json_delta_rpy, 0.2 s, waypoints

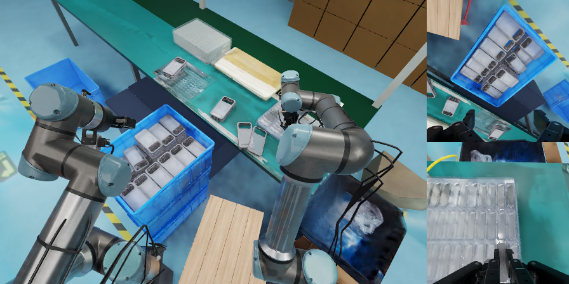R 636 -346 75, -23 -25 -94, -73 68 0, 13. L 373 356 420, 48 -2 -88, 2 100 -1, 88. Camera -82 48 1039, 55 0 -84, 3 -100 3

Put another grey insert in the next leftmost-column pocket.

{"right": {"position": {"x": 22.0, "y": 24.6, "z": -2.4}, "rotation": {"roll": -0.2, "pitch": 0.0, "yaw": 0.0}}, "left": {"position": {"x": 0.0, "y": 0.1, "z": 0.1}}}
